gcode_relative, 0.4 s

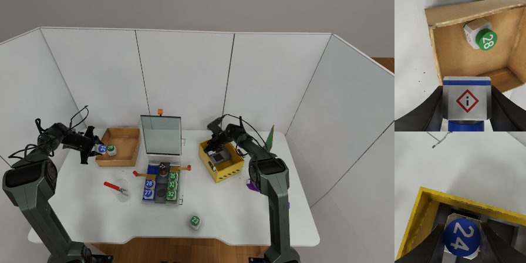R 519 -122 97, 34 36 -87, 69 -72 -3, 33. L 451 389 144, 35 -27 -90, 93 -1 37, 40. Camera -103 -45 923, 65 -1 -76, 1 -100 2

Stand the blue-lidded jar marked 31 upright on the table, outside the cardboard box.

T1 G91 G1 X-0.3 Y0.0 Z-1.9 A0.0 B0.0 C0.0 S0.0
T2 G91 G1 X-1.7 Y1.0 Z-0.6 A-0.5 B0.0 C0.5 S0.0
